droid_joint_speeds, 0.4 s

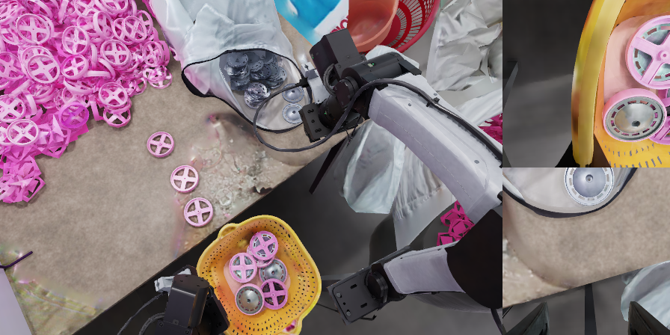R joints -2 92 74 -58 1 3, 338 -244 125, 25 -3 -97, -8 -100 1, 52. L joints -40 50 20 -43 9 -46, 105 108 14, 11 -30 -95, 7 -95 31, 4. Camera 118 17 706, 32 -15 -94, -42 -91 0

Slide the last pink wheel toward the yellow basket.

[0.00, 0.00, 0.00, 0.00, 0.00, 0.00, 0.48, 0.21, -0.03, 0.78, -0.82, 0.02, 0.12, 1.00]
